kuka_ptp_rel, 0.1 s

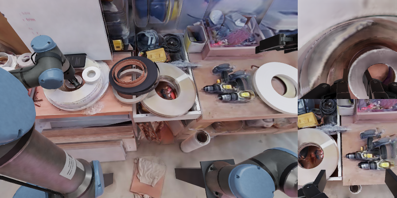R joints -73 -55 -112 -76 82 16, 377 -406 411, 46 0 -89, -2 -100 -1, 87. L joints -75 -106 -120 -44 90 -115, 508 347 25, 0 0 -100, 76 65 0, 24. Camera 73 3 762, 41 -6 -91, -7 -100 3

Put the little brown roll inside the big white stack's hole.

L: PTP_REL {A1 -0.06, A2 -0.06, A3 0.02, A4 0.00, A5 0.10, A6 -0.12}
L: GRIP(39.3)
